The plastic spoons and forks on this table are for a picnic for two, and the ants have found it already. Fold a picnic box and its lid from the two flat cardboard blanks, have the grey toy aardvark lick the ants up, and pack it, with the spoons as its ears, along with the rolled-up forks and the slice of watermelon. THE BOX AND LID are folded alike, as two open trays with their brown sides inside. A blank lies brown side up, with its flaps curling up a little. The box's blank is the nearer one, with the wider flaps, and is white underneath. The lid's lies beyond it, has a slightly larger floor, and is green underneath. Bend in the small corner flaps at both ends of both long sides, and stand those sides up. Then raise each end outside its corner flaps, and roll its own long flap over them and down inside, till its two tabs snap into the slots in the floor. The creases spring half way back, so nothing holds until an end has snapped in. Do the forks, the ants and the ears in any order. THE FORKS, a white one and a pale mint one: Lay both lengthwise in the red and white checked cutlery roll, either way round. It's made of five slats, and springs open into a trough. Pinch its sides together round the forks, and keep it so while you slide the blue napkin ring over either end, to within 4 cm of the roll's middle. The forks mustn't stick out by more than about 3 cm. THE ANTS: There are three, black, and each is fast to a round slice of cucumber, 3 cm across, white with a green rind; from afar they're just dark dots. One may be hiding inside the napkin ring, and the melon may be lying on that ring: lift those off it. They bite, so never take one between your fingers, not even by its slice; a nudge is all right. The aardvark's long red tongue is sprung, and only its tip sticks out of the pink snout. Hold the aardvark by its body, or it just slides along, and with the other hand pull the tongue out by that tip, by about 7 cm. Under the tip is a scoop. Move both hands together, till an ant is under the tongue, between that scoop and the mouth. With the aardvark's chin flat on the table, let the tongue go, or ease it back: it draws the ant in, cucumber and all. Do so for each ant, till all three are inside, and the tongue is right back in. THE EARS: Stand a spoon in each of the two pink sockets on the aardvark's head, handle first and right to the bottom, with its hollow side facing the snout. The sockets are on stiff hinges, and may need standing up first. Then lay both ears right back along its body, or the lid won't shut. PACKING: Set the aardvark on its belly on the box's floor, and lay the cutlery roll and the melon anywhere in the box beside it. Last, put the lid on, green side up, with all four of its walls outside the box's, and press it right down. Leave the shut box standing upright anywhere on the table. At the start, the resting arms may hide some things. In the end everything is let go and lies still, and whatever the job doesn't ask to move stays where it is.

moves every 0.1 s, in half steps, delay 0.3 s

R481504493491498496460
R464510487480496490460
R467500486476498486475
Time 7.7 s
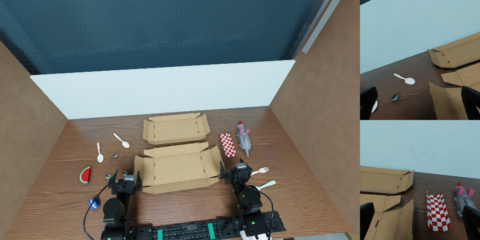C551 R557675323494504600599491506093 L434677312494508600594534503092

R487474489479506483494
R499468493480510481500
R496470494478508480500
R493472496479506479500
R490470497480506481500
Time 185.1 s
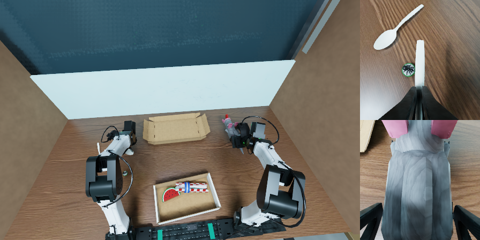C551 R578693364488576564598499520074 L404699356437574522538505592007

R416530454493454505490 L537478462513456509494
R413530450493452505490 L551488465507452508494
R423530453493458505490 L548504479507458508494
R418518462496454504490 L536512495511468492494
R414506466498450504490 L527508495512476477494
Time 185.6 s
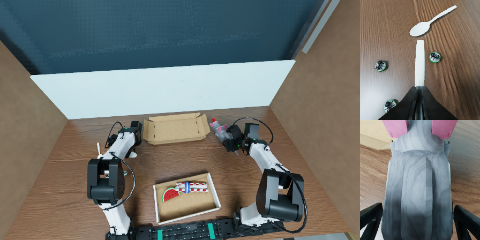C551 R565693360473576559590499543074 L411691343432573505515507599007

R427504471499458502490 L520506496507486477494
R426510474498456504490 L525508495502490470494
R423518471496456504490 L530508493498492463494
R428522473495460506490 L529508496499494466494
R421522470493456505490 L535508497499496462494
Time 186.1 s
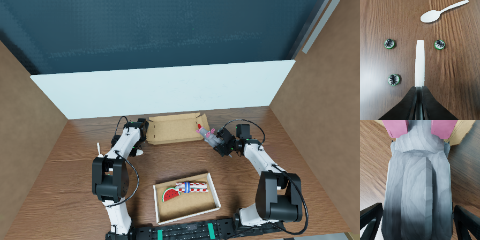C551 R551693355459577549576499564074 L419688342439579500501500600007

R417522465493452505490 L540508495496498458494
R428524469493458505490 L533510496495498464494
R427522468492456507490 L536510495494500462494
R421522465490454506490 L540510495494500457494
R430522470490458506490 L534510495495500464494
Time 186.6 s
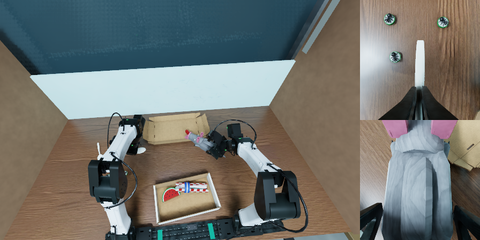C551 R537693351449577539558498581074 L425687342459591499497499600007

R425522467492456507490 L538508496497500461494
R421522465493454505490 L545506495496502458494
R429522467490460506490 L538506496495500464494
R427526464490460506490 L539506497496500462494
R423528462490462506490 L541506498496500458494
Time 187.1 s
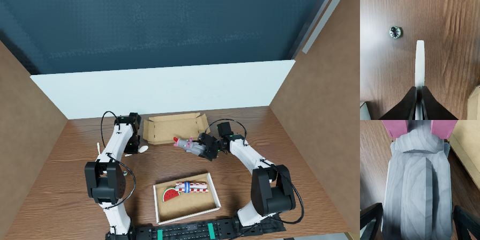C551 R524693346442577525537498593074 L432687341481598499496501600007

R429530463488464505490 L535506497496500462494
R450556462487476505490 L535516493493500465494
R470582465485486504490 L538526487488500465494
R477608460483492503490 L538536483484500465494
R489614445473494500490 L529540481483500471494
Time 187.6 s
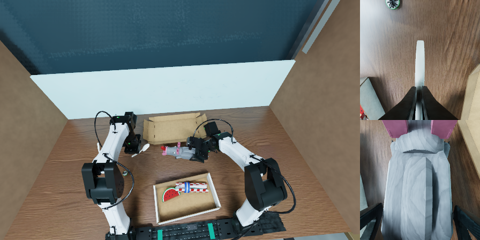C551 R511694342437577512515497599074 L438686341504600499496501600007

R496620445471496499490 L530540484482500469494
R501620453476496499490 L530540484483500467494
R501628453476496499490 L534540486483500462494
R503616448474496498490 L529542486482500469494
R504598446474496498490 L539540484482498460494
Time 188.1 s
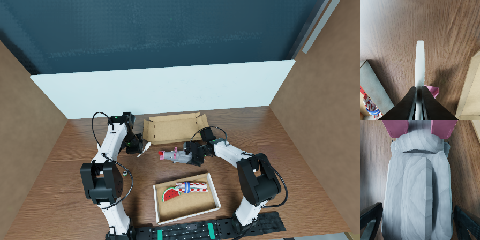C551 R507705342436576512512494599074 L444685341521598499496502600007

R504580451478498500490 L546540483482498451494
R503566454478498500490 L555536485482498442494
R504558451476496499490 L559534485484498438494
R503550453478496500490 L563532486485498437494
R503546454478496500490 L563530489485498435494
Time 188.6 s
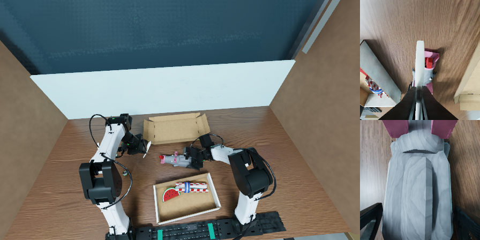C551 R507717341436576512512495599074 L450684340542591499496503600007

R503546453478496500490 L572518489488498438494
R503546454478496500490 L582508487493500443494
R504546455478496500490 L591512483492500458494
R504546455478496500490 L590516480489500472494
R503546454478496500490 L583512476487498482494
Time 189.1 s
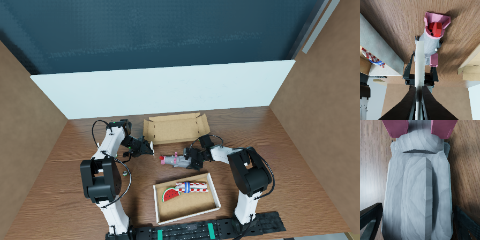C551 R507718341436576511512496599074 L461685339572570498497505600007

R504544455479496501490 L565512477484496488494
R503544454479496501490 L550516476482494491494
R503544454479496501490 L533520478481494493494
R503544454479496501490 L519520480480494495494
R503544454478496500490 L511520483482496496494
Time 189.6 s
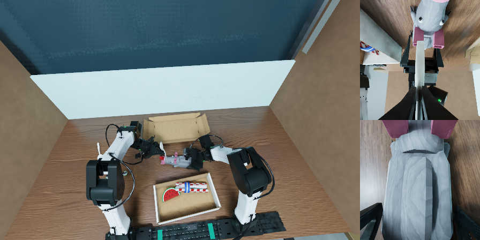C551 R507719341436576511512496599074 L475685339578563499501501600007

R503538459479496501490 L506518487485496495494
R501528467484496501490 L505516489487498494494
R501524471487498500490 L506514492489498495494
R500518473488498501490 L505512494489498495494
R498514477488498501490 L504512496489498495494
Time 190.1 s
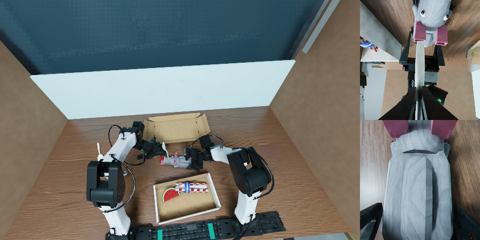C551 R506719341436576510512497599074 L477685338578562499499504600007

R499510479490498502490 L504510497491498496494
R499506484492498503490 L504508500494498495494
R499506484492498503490 L504508500494498495494
R500506482492498503490 L505508498492498494494
R500506482492498503490 L506508496491498496494
R500506482492498503490 L505508498492498494494
R500506482492498503490 L505508498492498494494
R498506481492498503490 L505508498492498494494
R499506484492498503490 L505508498491498496494
R500506487493498501490 L505510498493498496494
R500506487495498502490 L505508498494500495494
R500506491 L505508498494500495494
R500506491 L505508498494500495494
R500506491 L505508498494500495494
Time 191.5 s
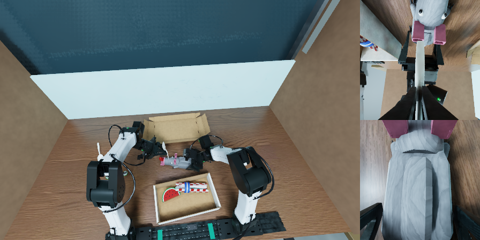C551 R506719339435576509512499599074 L477684338578562499498504600007

R500506491 L505510498494500495494
R500506491 L505508498494500495494
R500506491 L505510498494500495494
R500506491 L505510498494500495494
R501506494 L505508498494500495494
R502504496 L505510498494500495494
R501504498 L505508498494500495494
R501504498 L505508498494500495494
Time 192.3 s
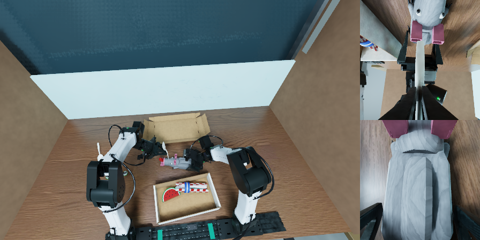C551 R506719339435575508511500599074 L477684338578562499498504600007

R501504498 L505508498494500495494
R501504498 L505508498494500495494
R501504498 L505510498494500495494
R501504498 L504510500493500496494
R501504498 L503510499495500497494
R501504498 L503512499
R501504498 L503512499
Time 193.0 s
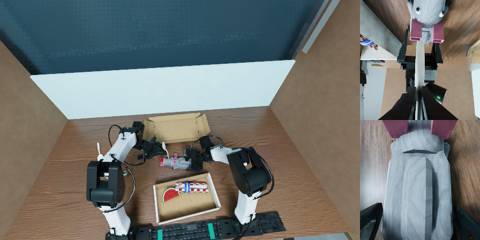C551 R506719339434575507511500599074 L477684338579561499498504600007

R501504498 L502514501
R506526487493500496490 L502514501
R510548476487500494490 L502512501
R510548476487500494490 L503512499
R510546476487500494490 L502514501
R510546476487500491514 L503514499
R510546476487500489510 L503512499
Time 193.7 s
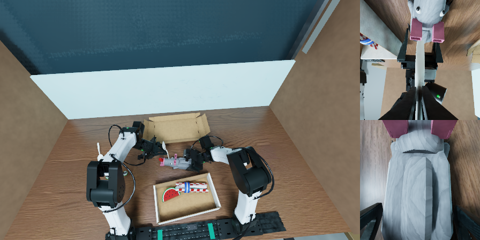C551 R506719339433574508511500599074 L477684338579561499498504600007

R510546476487500489508 L503514499
R510532485492502489500 L502514501
R510532485492502489500 L503514499
R510532485492502489500 L503514499
R510532485492502489500 L503514499494500499494
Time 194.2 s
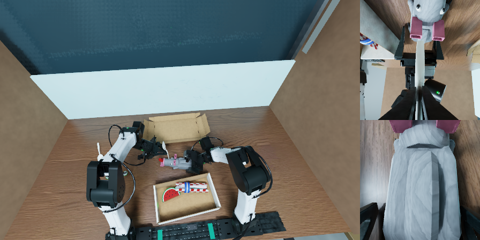C551 R506721337433574506510502599084 L477684338579561499498504600007

R510532485492502489500 L503514499494498499494
R504498497497502492500 L502512501
R496464512503502495500 L501514498494498499494
R496464513504502496500 L501514498494500499494
R496468518506502496500 L501514498494500499494
R496470522510502498460 L503514499
R497470523510502498460 L502514501
R496472522510502498460 L502514501
R496472522510502498460 L502514501
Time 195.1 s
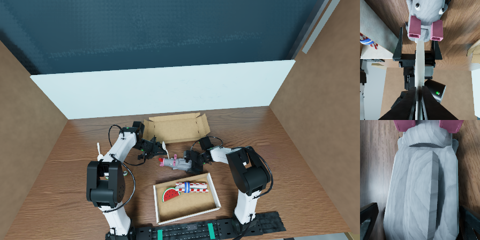C551 R506720336434575503510505599080 L477684338579561499498505600007

R496472522510502498460 L502514501
R496472522510502498490 L502514501
R496472522510502498490 L500512500
R498472521510502498490 L500512500
R498476521509502500490 L500508500
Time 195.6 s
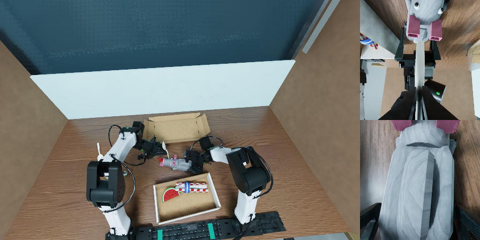C551 R506720336434575503510505599075 L477684338579561499498505600007

R498488517506502501490 L501506498
R496498512 L503506499
R497504510501502503490 L501506498
R496508507 L501506498
R497506505 L501506498
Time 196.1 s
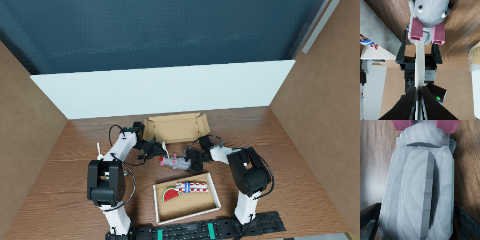C551 R506719337436577505510502599075 L478685338579561498498506600007

R496508504 L501506498
R496498503 L501506498
R496488503501500503490 L501506498
R496488503 L500506500
R496488503 L499506497
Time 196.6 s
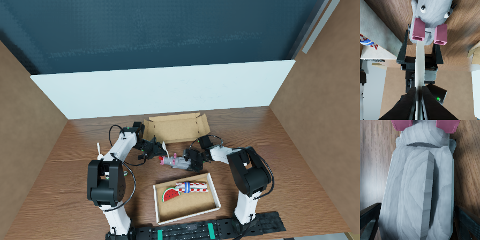C551 R506719338436577506511501599075 L478685338579561498498506600007

R496488503 L498504499
R496488503
R496488503
R496488504
R496490504
R496490504
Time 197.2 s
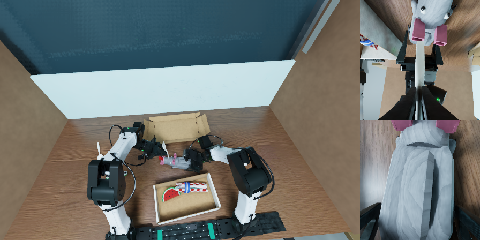C551 R506719338436577506511502599075 L478685338579561498498506600007

R496492504
R496492504
R497492505
R497492505
R497492505
R497492505
R497492505
R497492505
R498492504
R496494503
R497496501
hold
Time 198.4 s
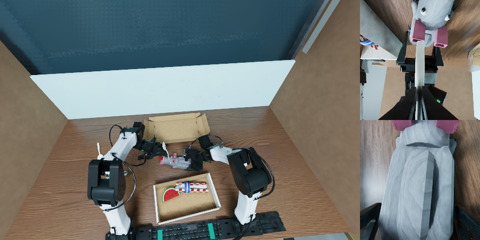C551 R506718338436577507511501599075 L478685338579561497498507600007

hold
R503524490495500502490
R506546479491500500490
R507548477489500499490
R512556468484500496490
R512562466482500496490
R512556468484500496490
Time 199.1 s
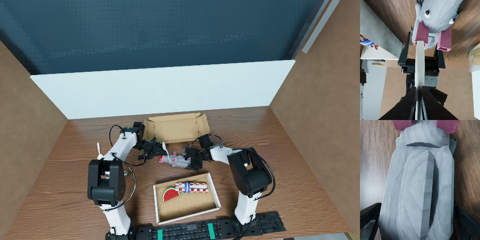C551 R505717340435575509511498599075 L478685338579561497498507600007

R512552468484500496490
R512546470486500497490
R512546470487500496490
R512546470487500496518
R512546470487500496518
